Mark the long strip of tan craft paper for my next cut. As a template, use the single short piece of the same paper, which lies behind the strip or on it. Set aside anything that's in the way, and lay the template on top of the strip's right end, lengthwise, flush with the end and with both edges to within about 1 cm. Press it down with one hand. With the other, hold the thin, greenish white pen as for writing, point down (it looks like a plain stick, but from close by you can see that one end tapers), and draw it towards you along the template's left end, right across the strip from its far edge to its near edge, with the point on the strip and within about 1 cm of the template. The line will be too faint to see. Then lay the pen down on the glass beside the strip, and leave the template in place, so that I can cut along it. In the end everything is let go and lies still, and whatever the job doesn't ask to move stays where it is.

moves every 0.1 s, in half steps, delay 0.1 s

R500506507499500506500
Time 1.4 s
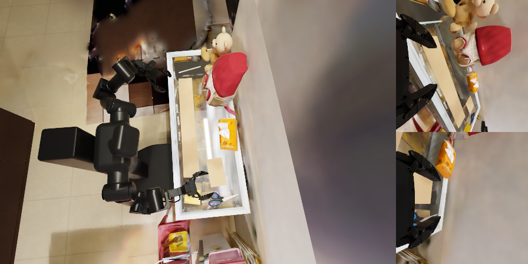C573 R521800265593526526527499404106e404830237 L451801425578559478472502404105e343801404

R503512515498502508500
R505514534498502515500
R505526549495502525500e580486491
R508524561495500529500e618462450
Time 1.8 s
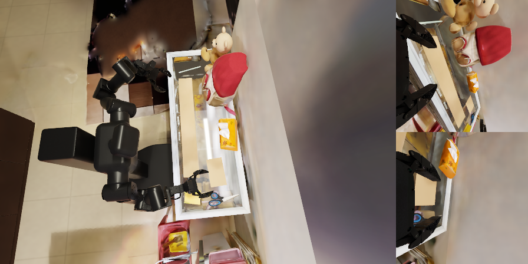C573 R522804272590536525527500404105e413829239 L451801425578559478472502404105e343801404

R509542551490506540500e627450447
R504536540490506537500e613450447
R502540551490506544500e621440451
R502552556489508553500e630406400
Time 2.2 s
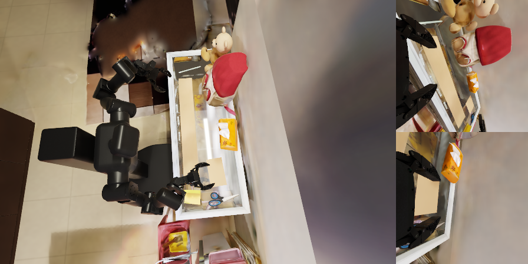C573 R523808280585547523525501403105e427822232 L451801425578559478472502404105e343801404

R501550542488508548500e610408401
R502566532482508550500e611376391
R509558544483506540500
R507530533488502522500
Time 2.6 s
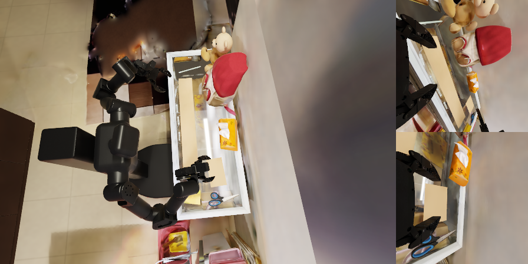C573 R523817289569570517520504402105e443808219 L451801425578559478472502404105e343801404

R507526533490500518500
R508530538493502523500
R508528538493504523500e557432518
R509512521493502512500e536448508
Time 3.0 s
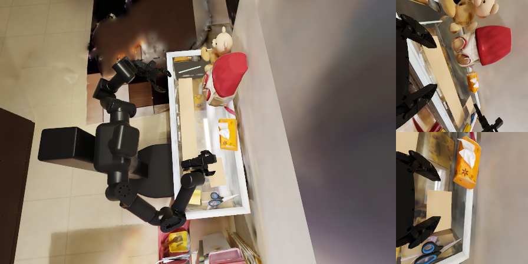C573 R524823297556582513519502402105e456793218 L451801425578559478472502404105e343801404

R507510515494500509500
R505514518496502512500
R504514521498502511500
R504510517498502508500e521466510
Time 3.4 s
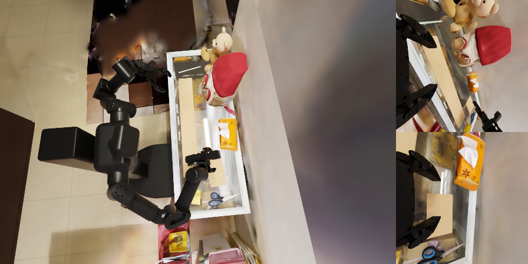C573 R524826301549586510518501402105e462786221 L451801425578559478472502404105e343801404

R503510512498502508500e519460504
R505506504496500505500
R504508507496500505500
R500508512497500507500e515470509
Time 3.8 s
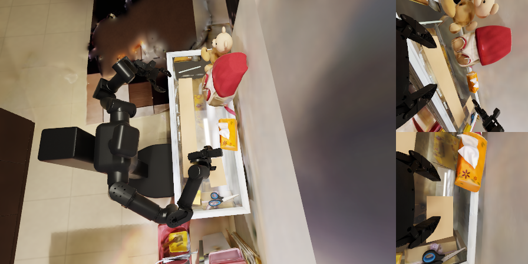C573 R525827304545589508517501401105e465781223 L451801425578559478472502404105e343801404

R500508512497500507500e516462506
R506502501
R504502500
hold
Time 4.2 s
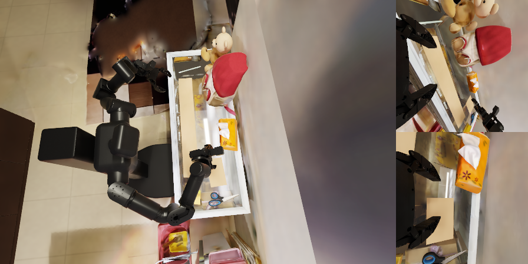C573 R525829305542591507517500401105e467777225 L451801425578559478472502404105e343801404

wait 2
L509502513499496498500e507502503
L532510553497486495500e523510514
L559526600493474493500e546516527
L579546635488462493500e566520536
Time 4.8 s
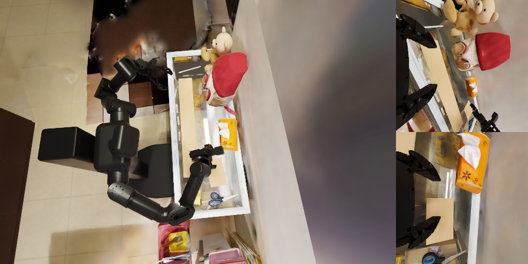C573 R525829306542591507517500401105e467777225 L457803436582556487483502402105e348803407

L584570650489456498500e578518540
L579592653492456505500e584514541
L566602643494458513500e583506540
L547598622497462518500e573498536
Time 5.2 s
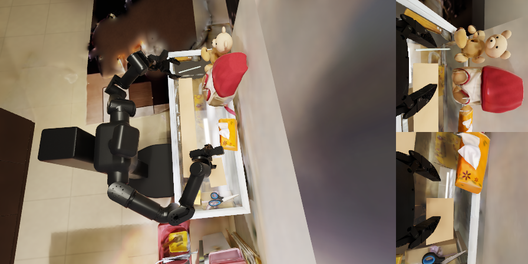C573 R525829306542591507517500401105e467777225 L470817465582557509512498401105e360805413

L529580590501470516500e558496527
L516550554500482512500e536496515
L507522519499494506500e516498506
L505504504
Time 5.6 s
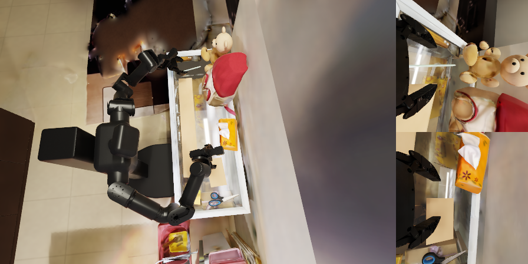C573 R525829306542591507517500401105e467777225 L475830481573564523530500405105e370805418

hold
hold
hold
hold
R500502500500500500460 L500502500500500500460
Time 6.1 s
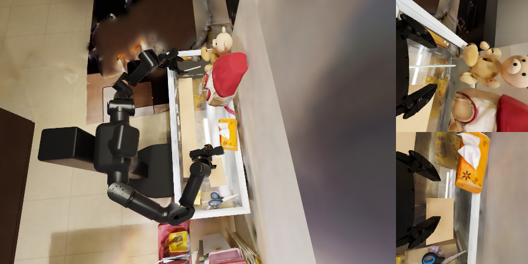C573 R525829306542591507517500401105e467777225 L476831482573564523531500405105e371805418

R500504500500500500460 L500504500500500500460
R502512499500502500460 L499508498500500500460
R503518498500502500460e503474491 L499512498500500500460
R500522500501500502460e505468490 L499516498500500500460
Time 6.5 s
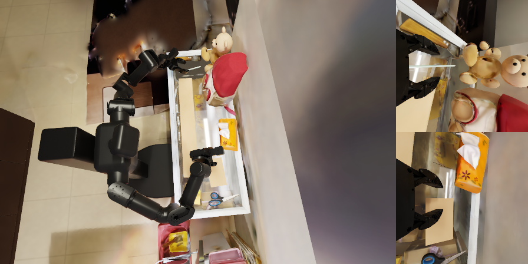C573 R525830306542591507516501401065e467776225 L476831482573564523530500405065e371805418

R506514491497500499466 L499516498500500500470
R502514496499500498479 L497516499498500501482
R501510497499500498491 L497512499498498501494
R497512499e502482496 L499510498
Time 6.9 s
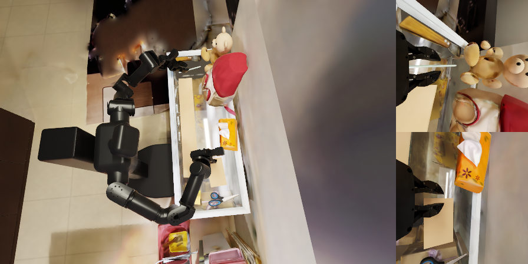C573 R526833306542590507516500401028e468773224 L476833482573564523531500405031e371806417

R499514498e505478497 L501510497
R503510493 L499510498
R502510496 L500510500
R501508497 L499508498
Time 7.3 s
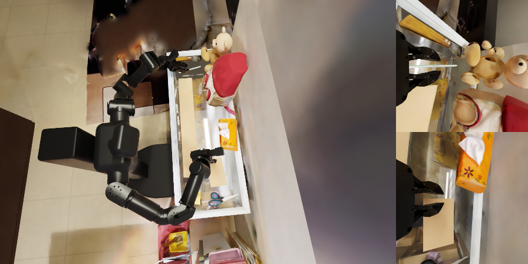C573 R526835306542591507516500401026e468771224 L476835482573564524531500405030e371806417

R501508497 L499508498
R499510498e503484498 L497508499
R499510498e503480498 L497508499
R502504496 L497510499
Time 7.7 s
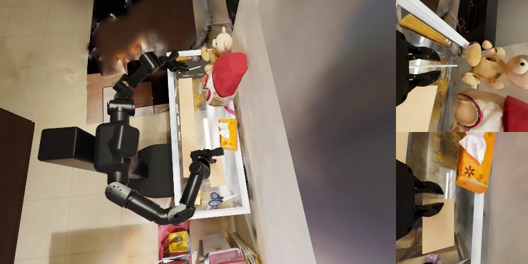C573 R526837306542591507516500401026e468770224 L476836482573564524531500405030e371806417

R501506497 L499508498
R499508498 L499508498
R499506498 L497508499
R499508498 L497508499
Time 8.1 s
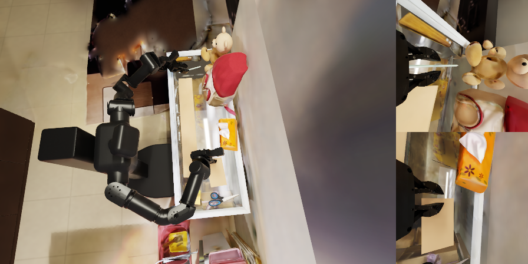C573 R526837306542590507516500401026e469768224 L476836482573564524531500405030e371807417

R499508498e503488501 L497508499
R499510498e503486501 L497508499
R501506497 L497508499
R499506498 L499508498
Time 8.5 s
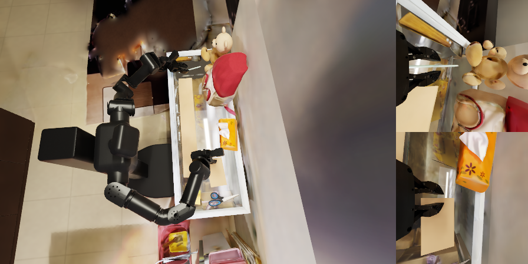C573 R526839306542591507516500401026e469767224 L476837482573564524531500405030e370807416

R498506501 L499508498
R498506501 L497508499
R498506501 L497506499
R497504499 L497506499
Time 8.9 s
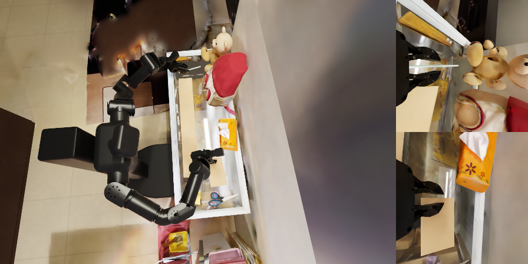C573 R527839306542590507516500401026e469767224 L476838482573564524531500405030e370807416

R497504499 L497504499
R497504499 L499504498
R497504499
R497504499
R497504499
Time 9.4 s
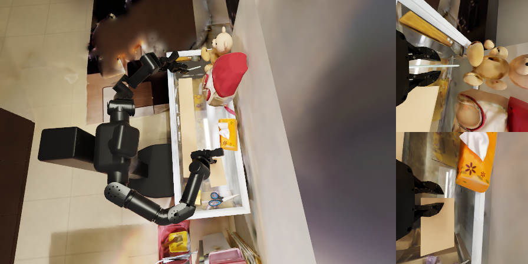C573 R527839306542590507516500401026e469767224 L476838482573564524531500405030e370807416

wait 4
R497502499501500502474 L500500500500500500470
R497502499501500502474 L500500500500500500470
R498504501501500502482 L500500500500500500479
R497504499498500501492 L500500500500500500493
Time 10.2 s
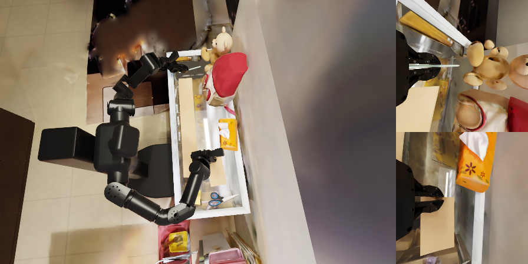C573 R527839306542590508516501401009e469767224 L476838482573564524531500405007e370807416

R499502498498500501492 L500500500500500500493
R499502498500500500492 L500500500500500500493
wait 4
R497498499 L499498498
R497496499 L499496498
R494488499 L496490498
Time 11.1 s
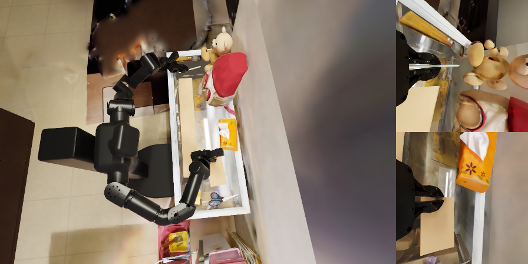C573 R526840306542590507516500401009e469767224 L476838481573564524531500405008e370807416

R493480500 L495484496
R492474503500496500492 L493476497
R492466505501494497492 L492472495
R489466505500488496492e500470488 L491472494502504499493
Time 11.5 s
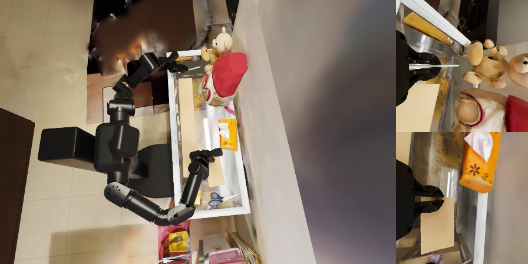C573 R523838305540591507518500402009e469766223 L475836480572565523531499405008e370807416

R482474505500482496492e499470487 L491474489503506501493
R491482501498488497492 L492482495
R491486501498488497492 L495482492500504500493
R483486504498482497492 L491482487498508501493
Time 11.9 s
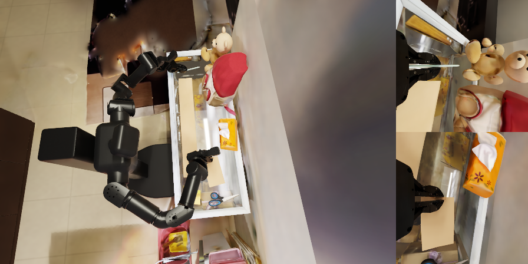C573 R519836305540591510527498404009e468763221 L474833477573565521528500404008e368806417

R483486504500482496492 L492482491501508502493
R484486505500484496492 L491484489502508503493
R480486506498484497492 L489484483501512502493
R485486507498488497492 L491484487501510502493
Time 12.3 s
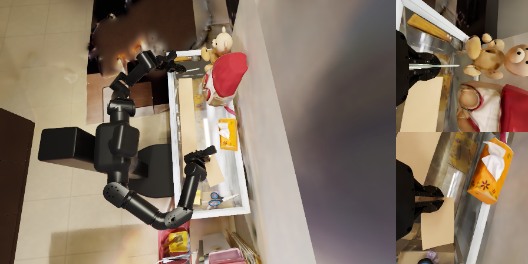C573 R514836306539591513538497408009e467762219 L472831474573567516522499402008e366803418

R488486510500492496492 L490488488502508503493
R485488514500492496492 L491484482501510502493
R487488513500494496492 L491486487501510502493
R489490516 L492484488501510502493e482476509
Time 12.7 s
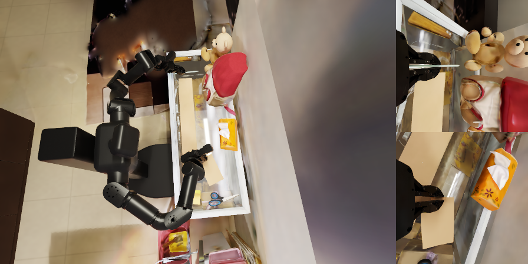C573 R510835307539591514544495410009e467761219 L470830470572568510515499401008e363801419

R485490521 L492484484501510502493
R484492520 L491486487502508503493
R484492520 L493486485502510503493
R484492522499500498492e508486516 L494484483501512502493
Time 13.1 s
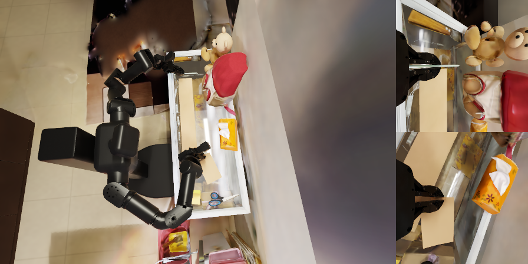C573 R506835310540591514545494411009e468762220 L469828466571570505508499400008e360797420

R485492521e508484516 L494486487501510502493
R489488519 L494486487502510503493
R486488519 L495484482502512503493
R484490520 L497486485504510502493
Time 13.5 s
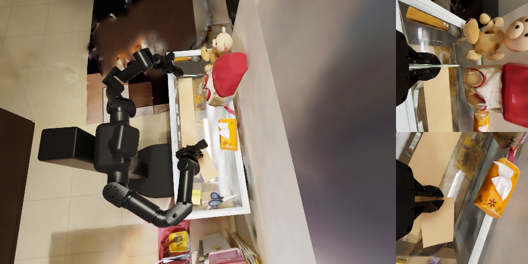C573 R503835313539591513544493411009e469761222 L467827462570571499500499400008e358794421

R484492520501498497492 L499488484505510504493
R484492522e509480521 L501488480503512505493
R485492521e509476521 L501488483503512505493
R487488518500500496492 L501488483505512504493
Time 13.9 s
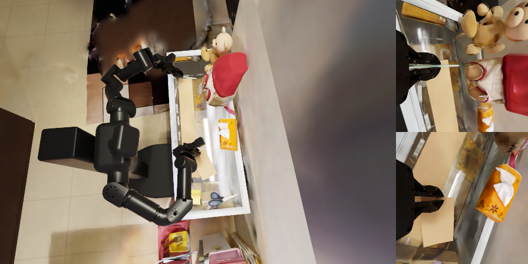C573 R498835316539591513545493411009e470760225 L467825458567574495492500400008e357791423

R484490520 L501488480505512504493
R484490522 L501488483504510502493
R482492521499498498492e508478523 L501488483502512503493
R482492521e507472526 L501488480503514505493
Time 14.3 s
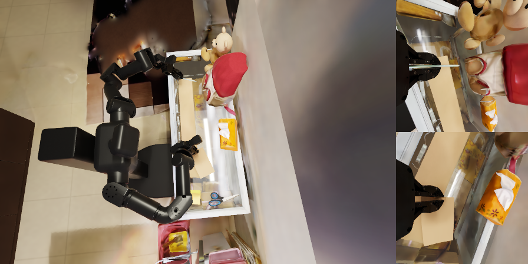C573 R495835319540591512544492411009e471759228 L467824454565576491484501401008e357788424

R489488519 L504488483505510504493
R489490519 L503488482505510504493
R484490522 L503488479503514505493
R482492521501500497492e506472527 L504490483503512505493
